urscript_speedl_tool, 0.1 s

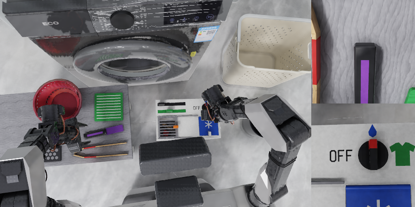R 234 982 113, -1 100 3, 100 1 2, 40. L -259 902 41, 32 94 10, -22 -2 97, 51. Camera 1400, 0 99 17, 100 0 0

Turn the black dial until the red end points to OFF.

speedl(in_tool([0.003, -0.013, 0.018, 0.00, 0.00, 0.00]), a=5) # right
rq_move(146) # right
speedl(in_tool([-0.004, 0.006, -0.014, -0.06, 0.03, 0.13]), a=5) # left
rq_move(114) # left
